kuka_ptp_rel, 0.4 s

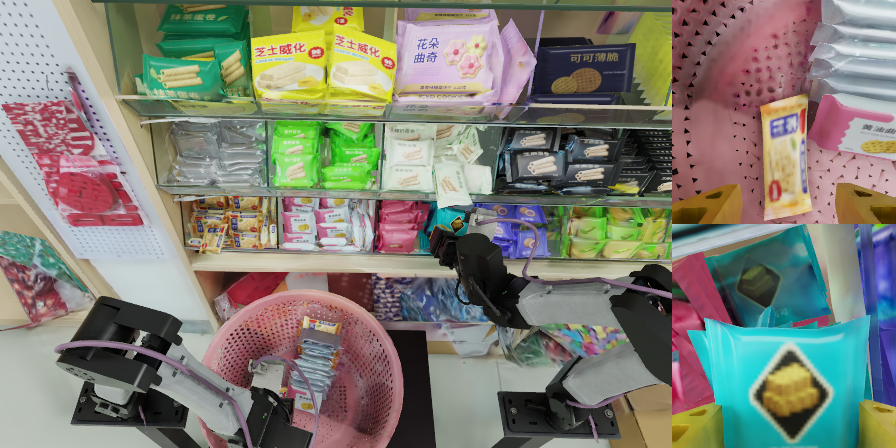R joints 44 81 27 30 37 29, 325 -221 130, 94 8 -33, 0 -97 -23, 54. L joints -105 106 45 -33 -30 -103, 13 143 -32, 50 -6 -86, -8 -100 3, 42. Camera -263 14 954, 59 1 -81, 2 -100 0

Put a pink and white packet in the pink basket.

R: PTP_REL {A1 -0.04, A2 0.06, A3 0.00, A4 0.11, A5 -0.09, A6 0.00}
R: GRIP(49.7)
L: PTP_REL {A1 16.52, A2 -3.51, A3 8.56, A4 -3.00, A5 -1.26, A6 42.09}
L: GRIP(40.8)
